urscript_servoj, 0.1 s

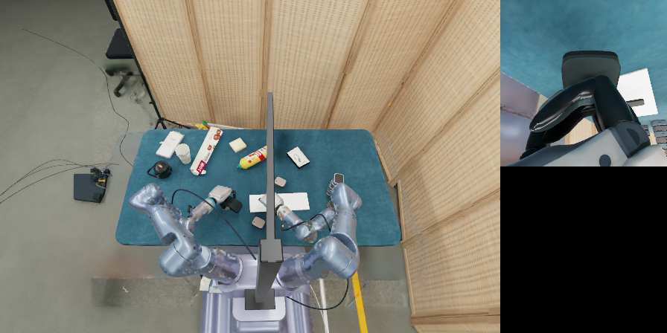R joints 59 -96 -1 -108 -36 71 -63, 328 -50 69, -14 15 -98, 71 71 0, 69, tips -26 88 120, -39 145 132, -35 80 77, -48 80 63, -63 77 56. L joints -53 -82 10 -101 53 61 14, 339 141 80, -26 -53 -81, 90 -43 0, 46, tips 13 97 109, 33 138 133, 34 76 83, 44 79 65, 61 78 58. Camera -173 17 1266, 52 3 -85, 4 -100 -1
servoj([1.0218, -1.6720, -0.0169, -1.8853, -0.6322, 1.2440, -1.1010]) # right
rq_move(86) # right
set_thumb([-0.026, 0.088, 0.120]) # right
set_index([-0.039, 0.145, 0.132]) # right
set_middle([-0.035, 0.080, 0.077]) # right
set_ring([-0.048, 0.080, 0.063]) # right
set_little([-0.063, 0.077, 0.056]) # right
servoj([-0.9213, -1.4367, 0.1726, -1.7669, 0.9278, 1.0725, 0.2447]) # left
rq_move(139) # left
set_thumb([0.013, 0.097, 0.109]) # left
set_index([0.033, 0.138, 0.133]) # left
set_middle([0.034, 0.076, 0.083]) # left
set_ring([0.044, 0.079, 0.065]) # left
set_little([0.061, 0.078, 0.058]) # left

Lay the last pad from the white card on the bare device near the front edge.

servoj([0.9900, -1.6550, 0.0475, -1.8713, -0.5426, 1.2405, -1.0444]) # right
rq_move(91) # right
rq_move(182) # left
set_thumb([0.013, 0.096, 0.110]) # left
